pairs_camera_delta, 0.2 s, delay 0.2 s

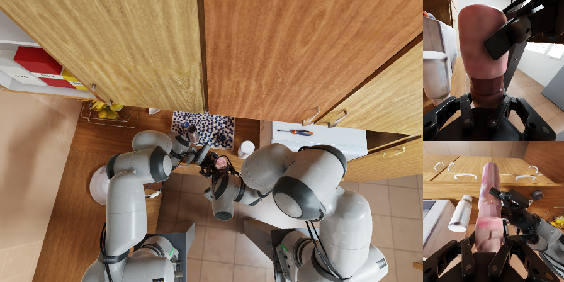R 46 116 1180, 0 -50 87, -100 -8 -5, 69. L 46 173 1276, 80 58 16, -47 77 -43, 70. Camera 1457, 0 -26 -96

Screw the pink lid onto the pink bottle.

R: position x=-1 y=+4 z=+8 rotation rx=-0.6 ry=+3.7 rz=+5.9 grip=-40 | L: position x=+0 y=+0 z=+0 grip=-40
